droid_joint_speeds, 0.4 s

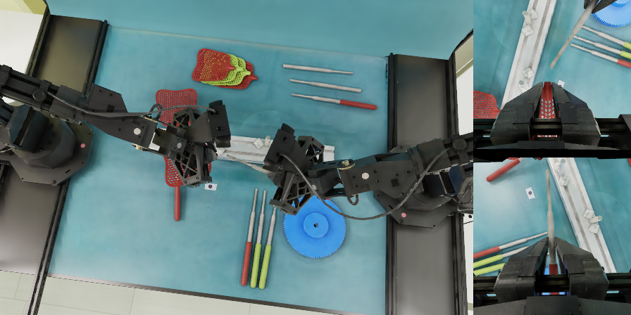R joints 19 -11 34 -30 43 54, -46 -95 168, 19 53 -82, 95 -32 1, 8. L joints -8 -3 23 18 41 -36, -19 37 169, 14 -50 -86, -96 -29 1, 8. Camera -239 -27 897, 29 2 -96, 11 -99 1

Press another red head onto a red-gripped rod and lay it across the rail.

[0.00, 0.02, 0.00, -0.01, -0.01, 0.00, 1.00, 0.00, 0.02, -0.02, 0.00, 0.00, 0.00, 1.00]
